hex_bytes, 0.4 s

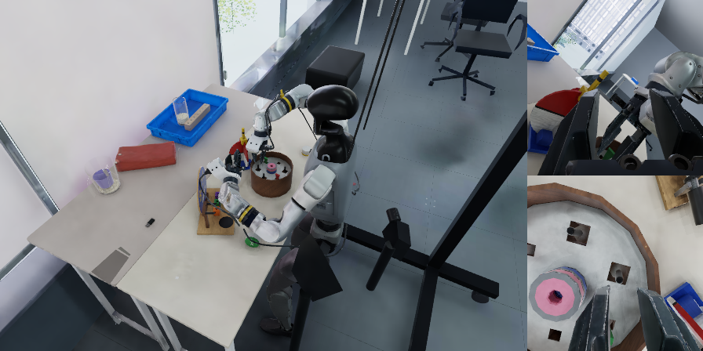R -13 858 948, -9 96 -28, -94 1 35, 18. L -100 756 872, 2 -21 98, 73 -67 -16, 35. Camera 966, 1 70 71, 100 -1 0

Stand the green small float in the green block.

8027FD88A800800800C907FD8068018008008008F6
